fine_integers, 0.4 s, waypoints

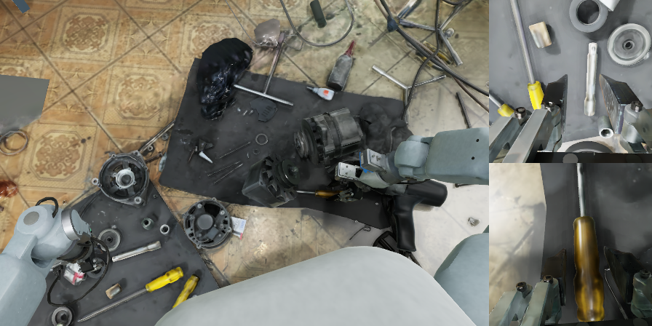R 294 -302 24, 9 51 -86, 90 -40 -14, 37. L 293 317 137, -8 -1 -100, 100 0 -8, 29. Camera 100 13 1183, 29 -9 -95, -31 -95 0
29403,-30167,2398,-22892,-14242,-5053,3697,29296,31707,13747,-21792,-21861,958,2881

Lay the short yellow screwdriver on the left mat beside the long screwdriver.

29586,-29623,1556,-22908,-14234,-5085,3680,27848,42236,20147,-22182,-22135,-25,3045
